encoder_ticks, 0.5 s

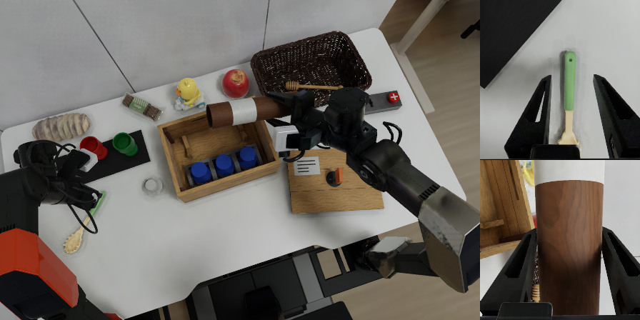R joints 18 96 -70 0 20 -65, 387 -143 244, 73 57 -38, 57 -20 80, 50. L joints 2 127 -109 69 -7 43, 383 321 63, 12 -13 -99, -68 -74 1, 34. Camera 132 9 855, 26 -9 -96, -31 -95 0
2258,3140,1252,2048,2272,1304,50,2073,3490,808,2832,1972,2543,34

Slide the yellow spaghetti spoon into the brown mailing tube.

2370,3149,1397,1781,2241,1504,8,2074,3490,806,2833,1973,2543,34
